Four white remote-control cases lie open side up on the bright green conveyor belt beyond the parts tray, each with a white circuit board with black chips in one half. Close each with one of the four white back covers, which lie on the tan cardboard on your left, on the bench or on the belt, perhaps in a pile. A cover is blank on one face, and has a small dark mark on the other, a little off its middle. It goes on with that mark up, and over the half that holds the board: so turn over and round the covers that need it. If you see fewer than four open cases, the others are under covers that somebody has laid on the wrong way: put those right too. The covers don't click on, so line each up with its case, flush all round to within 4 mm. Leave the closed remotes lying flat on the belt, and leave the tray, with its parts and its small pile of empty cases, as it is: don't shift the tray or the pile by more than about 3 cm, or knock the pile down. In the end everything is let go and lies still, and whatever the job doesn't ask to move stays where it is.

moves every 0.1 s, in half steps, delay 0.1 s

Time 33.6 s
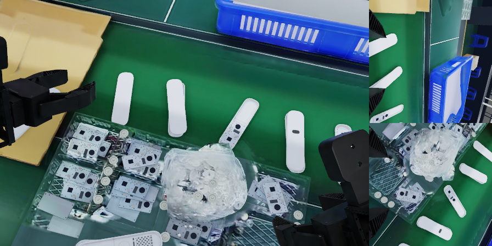C559 R540651302476587544590503543074e609615230 L449655366557545569582477447074e408653251

R511486559476504471500e469392601 L477500514485512514500
R520488553479512468500 L476502512487512514500
R515500540484516469500 L474510511488514516500
R516504535487522468500e459426554 L473514513490514515500e444438531
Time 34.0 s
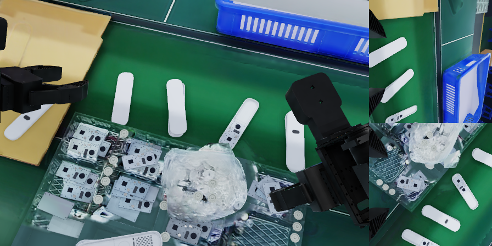C559 R542649311495596529592493539074e603599248 L445656368558557558579479443074e400645260

R513510527492526471500e464434543 L470514512490512517500
R515510527499528471500 L467514507489510520500
R514522521502528475500 L466514505489508520500
R510526522506530478500 L460518504489508521500
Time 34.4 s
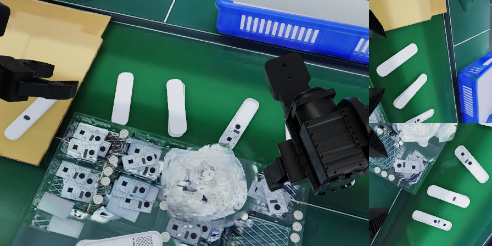C559 R545651317519595524595476522074e595588257 L439659370555568549576484437074e391633266

R519536532511528487500e479476516 L459522501491504519500
R523546541513526494500 L456520499492502519500
R524540535509520496500 L468516496493500514500
R515544533507514504500 L468514498495498512500
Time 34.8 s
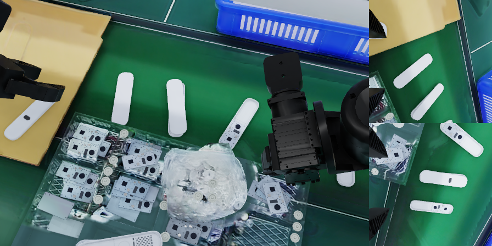C559 R548658325532591526594467500074e592586259 L431663370546578543576490436074e386625269

R515550542509512510500e497500503 L468516496495496512500e486476502
R524554545509512512500e497500503 L464518495495496512500e484476500
R523530531507508504500 L474512496496498507500
R517530533504506509500 L474516496498496507500
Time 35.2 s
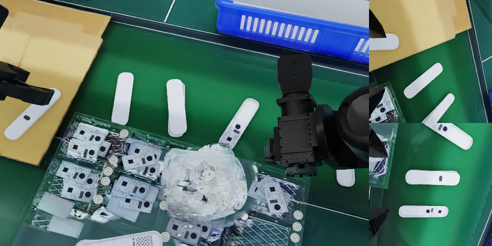C559 R551667333528591530596474491074e591588260 L424666369539582541578494438074e384621269

R516540543507504517500 L467518499500496506500
R522542544507504517500 L463520500500496506500
R516532531504504514500 L471514499
R513524526502502514500 L481510497499496504500
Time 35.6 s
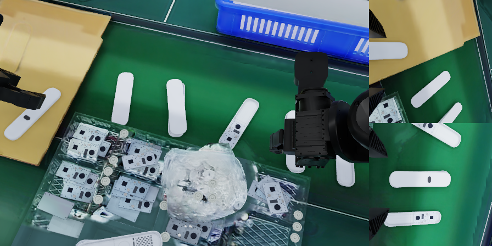C559 R554674341519592533598484487074e591591260 L419669369535584542580496440074e382621268

R509520525500500515500 L485506498497494505500
R510516522499500511500 L489502497497494505500e496490501
R505512519500500508500 L493502498499494504500e494488502
R504512514500500508500 L489504497
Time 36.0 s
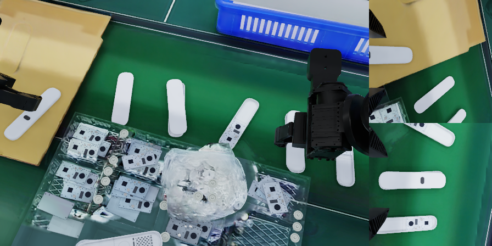C559 R556678346511594534599493487074e590592260 L416670369531585542582498443074e382620268

R503512510500500506500 L493502498
R503508510 L495502497499498502500
R500506508499500504500 L498502499
R500508506 L498502499
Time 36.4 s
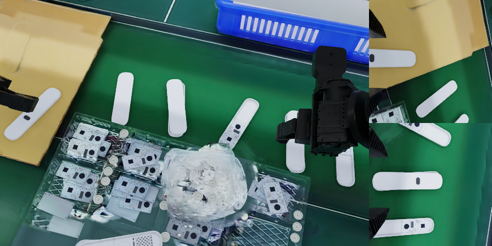C559 R557679348507594534599497487074e589593261 L414670368528586542583500445074e381619268

R504508507501500504500 L499502498499498502500
R500508506500500506500 L498502499
R501506502 Le494490500
Le493490498
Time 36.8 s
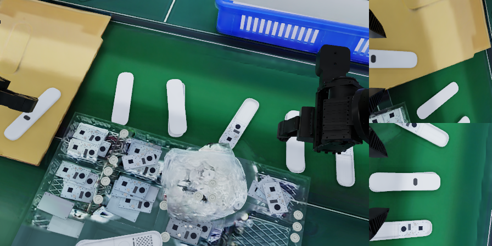C559 R558680350504594534599500487074e588593261 L414671368527587542584500446074e382619268

R495502497
R497502497
R498502499
hold
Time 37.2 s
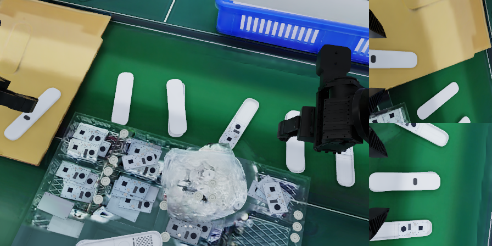C559 R558680350504594534599500487074e588594262 L414671368527587542584500446074e381618268

hold
hold
hold
R501520512500500500482 L500520506500500500482
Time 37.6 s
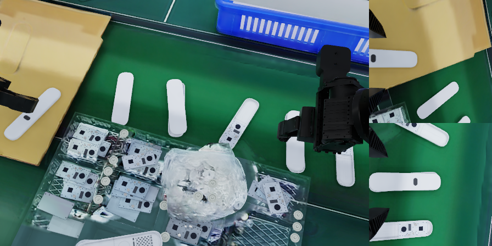C559 R558680350504594534599500487074e587594262 L414671368527587542584500446074e381618268

R500538525502500499482 L499540513500500500482
R504548522499500498485 L501552510500500500485
R507544517499502498493 L502546508499502498494
R507530513 L499536504
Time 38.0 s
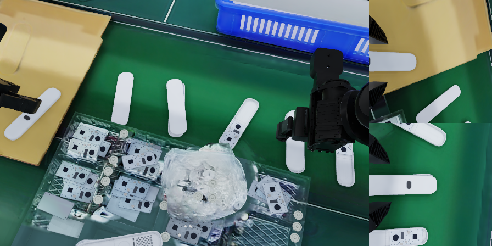C559 R557687354503594534599501487057e582597264 L414677371527586543584501445057e382620268

R506526509 L501530502
R504524509 L502526501
R503524505 L502524501
R505516503 L500516500
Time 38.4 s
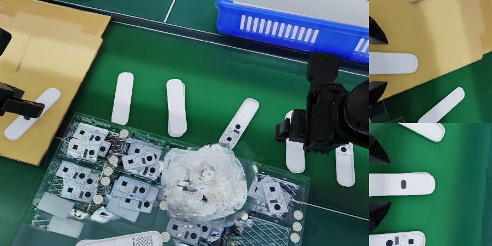C559 R557692356504594534599501487056e578599266 L414683372528586542584500445056e383622268

R504512501 L502514499
R504512501 L502512499
R502514499 L503514497
R504512499 L501512498
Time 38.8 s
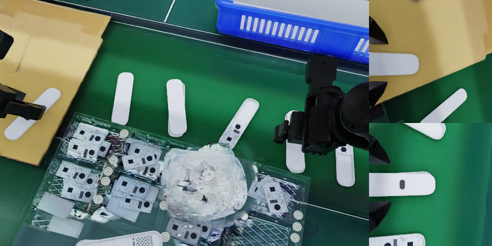C559 R557694357504594534599501487056e576601266 L414685372528586542584500445056e384623268

R504510501 L502514499
R504510501e492516500 L500514500
R502508499e494516500 L501510498
R498506499 L501506498
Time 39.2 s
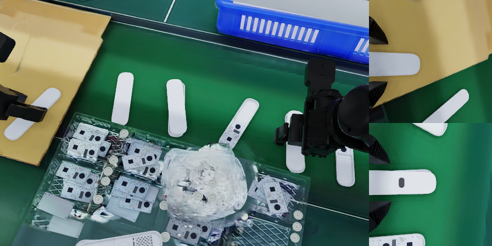C559 R558696357504594534599500487056e575602266 L414687372528586542584500445056e384623268

hold
R502500501499500498469 L502502499500500500469
R500500500500500500469 L502500499500500500469
R500500500500500500476 L500500500500500500476
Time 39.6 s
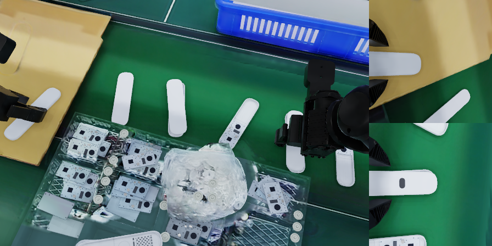C559 R558697357504594534599500487043e575603266 L414687372528587542584500445043e384623268

R502500499500500500490 L500500500500500500491
R502500501500500500490 L500500500500500500491
R500500500500500500490 L500500500500500500491
hold
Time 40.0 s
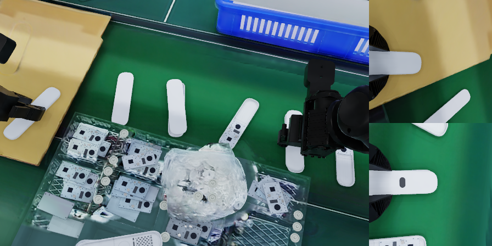C559 R558697357504594534599501487036e575603266 L414688372528587542584500445036e384623268

hold
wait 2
R500478500 L500474500
R500458500 L502446499
R505436503499502498490 L521434509504490491490
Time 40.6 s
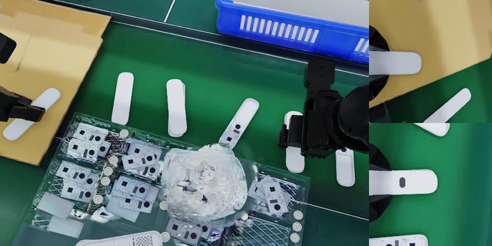C559 R558695356505594533599500487036e576602266 L414685371527587541584500445036e385624268

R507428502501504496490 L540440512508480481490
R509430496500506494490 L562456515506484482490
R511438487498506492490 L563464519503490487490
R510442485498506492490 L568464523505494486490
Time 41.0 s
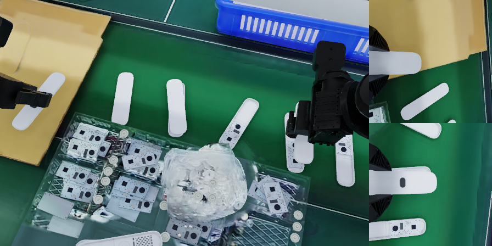C559 R560682354510594532598496483033e581597265 L422676373530583546589493454036e388627270

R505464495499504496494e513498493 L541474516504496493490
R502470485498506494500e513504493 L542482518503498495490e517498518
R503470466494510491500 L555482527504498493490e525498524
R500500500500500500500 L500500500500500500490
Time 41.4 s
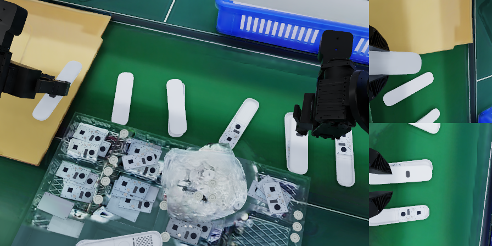C559 R562675351517594529597489478025e584595264 L432671377534580550589489457036e394629274

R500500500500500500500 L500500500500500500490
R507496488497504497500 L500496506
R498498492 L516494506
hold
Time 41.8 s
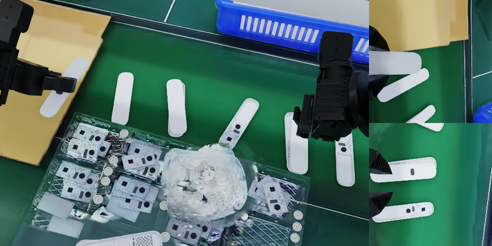C559 R562674349518594528597488478025e585595263 L434671378534579550589489457036e395630275

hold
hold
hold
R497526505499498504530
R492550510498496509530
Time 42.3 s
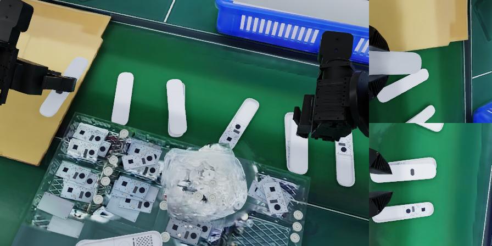C559 R562674350517594528597489478028e584596263 L434671378534580550589489457036e395629275

R494566508495494512523
R495564505495492512509
R501550504496494509500
R501540502495498505500
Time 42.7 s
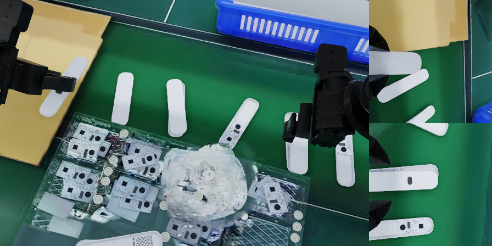C559 R560686352507596527599498483054e579599265 L434671378534580550589489457035e395629275

R502534499497498503500
R500530500
R502522499499500502500
R499518498
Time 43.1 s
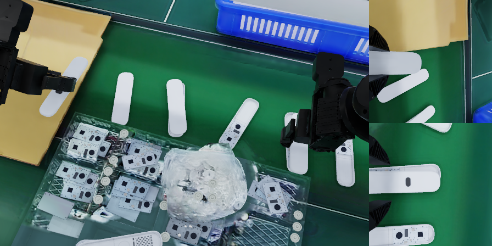C559 R559692353504596526599500484054e575601267 L434671378534580550589489457035e395629275

R503516497
R499516498
R498512501
R500508500
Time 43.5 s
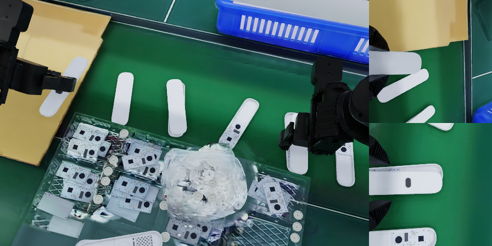C559 R559695353503597526599501484054e574602267 L434671378534580550589489457036e395629275

R502508499
R502510499
R502510499
R502508499
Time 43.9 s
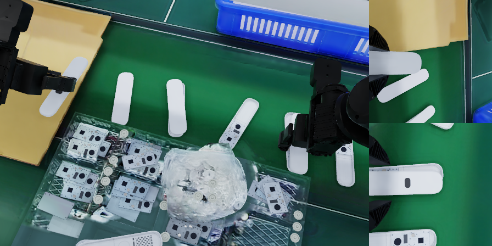C559 R559696353503597526599501484054e573603267 L434671378534580550589489457036e395629275

R499504498
R499502498499498498471
R499502498499498498471
R502500499500500500477
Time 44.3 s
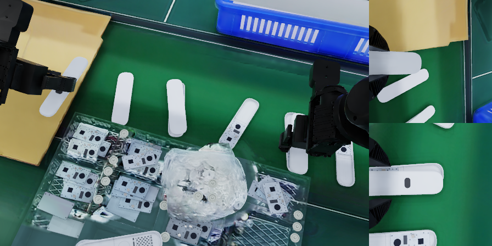C559 R559697353503597526599501485042e572603267 L434671378534580550589489457036e395629275

R502500499500500500490
R502500499500500500490
R502500499500500500490
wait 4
R500494500 L528496505505504495490
R500488500 L556494510507508488490
R500486500 L574492505507508486490
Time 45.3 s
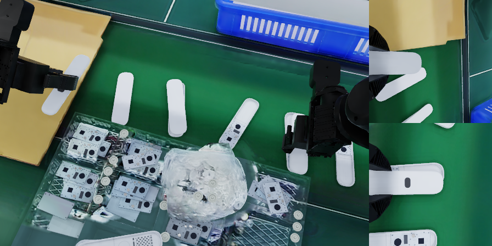C559 R560697352503597526599501485036e573603267 L437670379537578551588488455036e396630275

R497482503 L575488501505506488490
R495484503 L566486501504506491490e516506506
R495482503 L563488504504504491490e517504508
R495482503 L566492505504502493490
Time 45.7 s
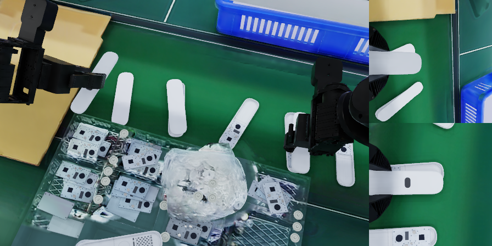C559 R560694352504597525599500485036e574602267 L451668379545573552585482451036e401633276

R495482505 L577496500502502491490
R495486503 L549496499502502493490
R497486503 L548498500
R499484504 L560502501501500496490e525506510
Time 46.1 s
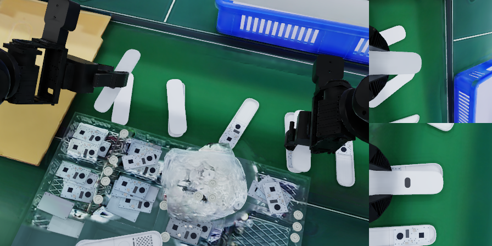C559 R560692352504597525599500485036e575601267 L463667380549570552584479450036e406636278

R500480506500498500490 L580504497500502494490e534508512
R499484504 L546504500
R500486506502496501490 L550504495496498499490
R503488503502494501490 L559504495494496502490
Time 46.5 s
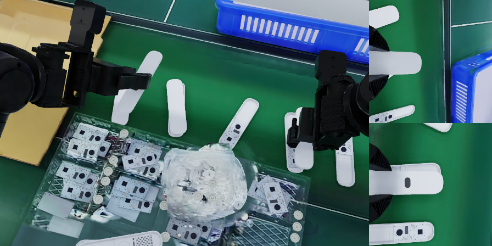C559 R560690352503597525599500486036e575600267 L474668379550569552583477450036e412637279

R507486502 L580502491494498500490e555502521
R503490503 L547500496e523494515
R504490501502496499490 L545510498497498503490
R511488501502494499490 L556520500495496505490
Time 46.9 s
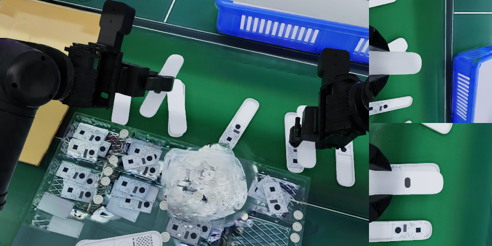C559 R561689352503596526599500488036e577599267 L486669378548571551585476452035e421638282

R513488501501494502490 L578524492495498503490
R506490500 L547514496
R510490499502496499490 L543520497497498503490e515492510
R512490499 L549530499498496507490e522490513
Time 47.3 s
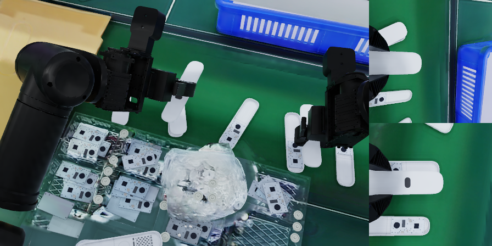C559 R564687352501596527600501492036e578597266 L497673377546574549586477455035e430639284

R512490499500494500490 L560540492496500509490
R508492500 L544526493498500507490
R510492499 L530520494499502511490
R510492497500496500490 L525524493500504515490
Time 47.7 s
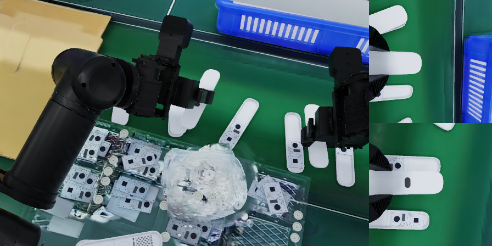C559 R566686351501596527600501495036e580596265 L506679377541577548588481456035e435637286

R512492497 L530524490498504515490e515480517
R508492500501496502490 L523520492497504511490e509478518
R506494500 L512514499501502510490
R504494501 L506508498502502506490
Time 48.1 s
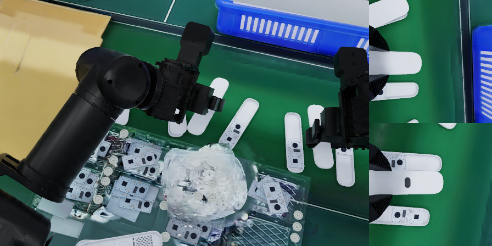C559 R568685351499596526600501497035e581595265 L511684375535581546588488454036e439634289

R504494501500496500490 L509508494498504507490
R506494498 L505508495499504511490
R506492500e503504497 L509506494499504511490e502478516
R506494500500498500490 L508508492499506511490e498476517
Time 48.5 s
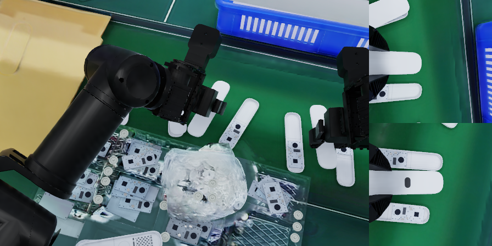C559 R570685350500597526600501499035e582595265 L512685374532584545587493452036e441632290

R498496501501496502490 L496508501501504512490
R502496499 L501506498501504510490
R504496499 L505506495498504509490
R501496502 L505502497
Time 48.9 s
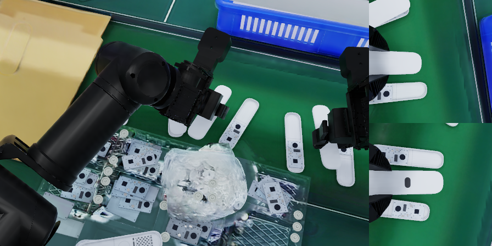C559 R571685350499597526600501501035e583595264 L512687373527586543586499449036e441629292

R498496501 Le497492505
R498496501 Le493494504
R499496502 L497500503
R497496503
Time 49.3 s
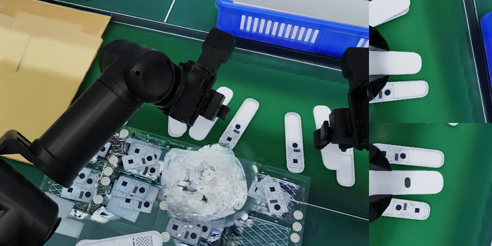C559 R572685350499597526600501501036e583595264 L513687373526587543586500448036e442628293

R499496502
hold
hold
hold
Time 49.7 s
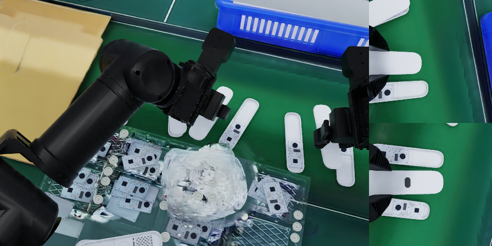C559 R572684350499597526600501501036e583595264 L513687373526587543586500448036e442627293

hold
hold
Re493470506
Re485442512
R516500498498498492490e473432515
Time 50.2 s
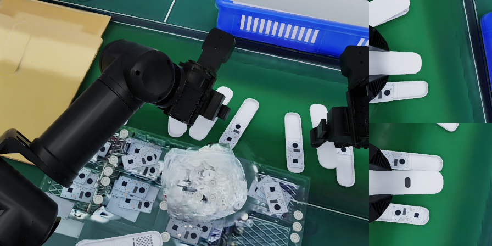C559 R569684350496596526600504501036e582592265 L513687373526587543586500448036e442627293

R518500499e463436516
R508484516e472446512
R499468529511502503490
R485468531510502508490
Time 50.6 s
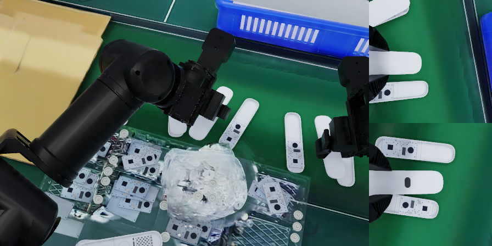C559 R573687347502597523600498502036e578585267 L513687373526587543586500448036e442627293

R488480518506502507490
R497488511
R503496503
R506502498
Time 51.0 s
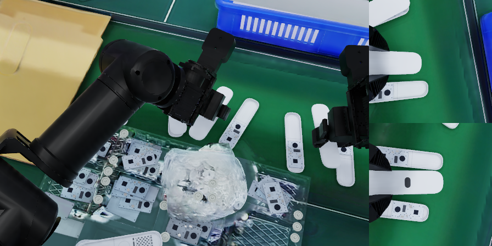C559 R571684350499596526600501501036e577582267 L513687373526587543586500448036e442627293

hold
hold
hold
hold
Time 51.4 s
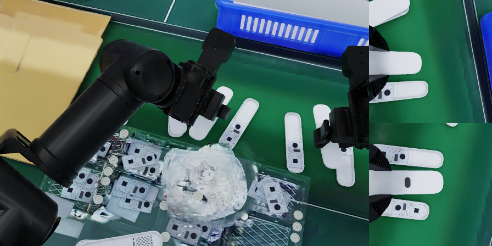C559 R571684350499597526600501501036e577581267 L513687373526587543586500448036e442627293

hold
R521510494498506499490 L526506497
R543522489496514499490 L553510496
R550532485496518499490 L566512493
